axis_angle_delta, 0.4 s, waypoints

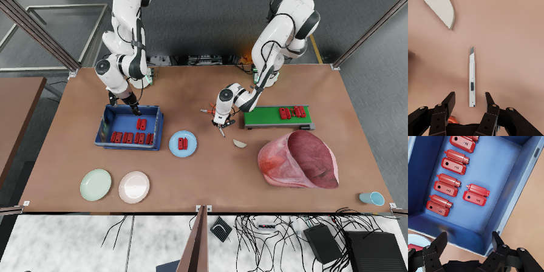R 378 -410 216, 0 0 -100, -93 -36 0, 80. L 418 127 75, 0 0 -100, 42 -91 0, 54. Camera 869 24 1056, -34 -1 -94, 0 100 -2

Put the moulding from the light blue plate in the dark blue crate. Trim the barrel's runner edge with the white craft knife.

right position: 6.9 12.2 7.1; rotation: 0.40 -0.15 0.90 29.7; gripper: 8.0
left gripper: 5.4
